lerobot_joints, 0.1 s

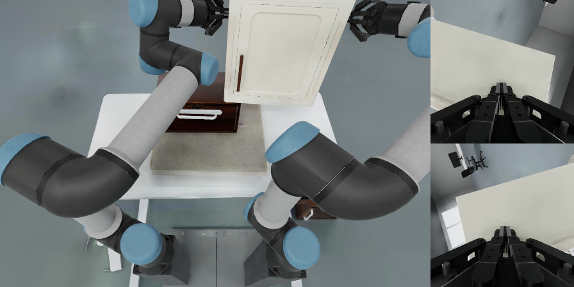R joints -228 -89 71 -64 -21 13, 582 -353 609, 66 66 -36, -51 3 -86, 1. L joints -205 -89 88 -155 -114 -102, 602 3 600, 59 -72 -37, 51 -3 86, 1. Camera -146 23 1050, 53 1 -85, 2 -100 1
{"right_j1.pos": -228.5, "right_j2.pos": -89.1, "right_j3.pos": 71.2, "right_j4.pos": -63.6, "right_j5.pos": -21.5, "right_j6.pos": 13.4, "right_grip.pos": 2, "left_j1.pos": -205.4, "left_j2.pos": -88.5, "left_j3.pos": 87.6, "left_j4.pos": -155.0, "left_j5.pos": -113.6, "left_j6.pos": -102.0, "left_grip.pos": 1}

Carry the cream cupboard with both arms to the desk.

{"right_j1.pos": -231.2, "right_j2.pos": -87.1, "right_j3.pos": 67.2, "right_j4.pos": -56.9, "right_j5.pos": -21.9, "right_j6.pos": 7.7, "right_grip.pos": 1, "left_j1.pos": -209.8, "left_j2.pos": -87.7, "left_j3.pos": 86.5, "left_j4.pos": -156.2, "left_j5.pos": -110.5, "left_j6.pos": -103.5, "left_grip.pos": 0}
